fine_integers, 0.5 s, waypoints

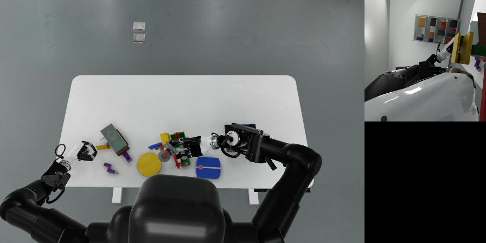R 356 11 224, 16 98 10, 12 8 -99, 15, tips -19 119 200, -20 161 220, -32 110 174, -53 115 167, -72 125 156. L 383 366 56, 24 -84 -49, 90 38 -20, 0, tips 31 123 189, 32 159 196, 39 126 149, 60 131 142, 82 135 135. Camera 15 -40 1221, 40 1 -92, -2 -100 -2
35623,1053,22370,-14725,393,-2191,1495,-1945,11862,19976,-2031,16117,21969,-3163,10973,17411,-5291,11524,16716,-7196,12498,15639,38309,36608,5553,11227,19147,-8918,0,3057,12259,18855,3221,15865,19629,3875,12625,14851,6029,13071,14178,8151,13451,13542

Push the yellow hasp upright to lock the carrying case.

35612,1069,22387,-14703,397,-2186,0,-1925,11804,20007,-2036,16055,21962,-3158,10970,17399,-5289,11523,16711,-7196,12498,15639,38934,35829,5615,11201,19122,-8836,0,3041,12177,18874,3220,15862,19628,3875,12625,14851,6029,13071,14178,8151,13451,13542
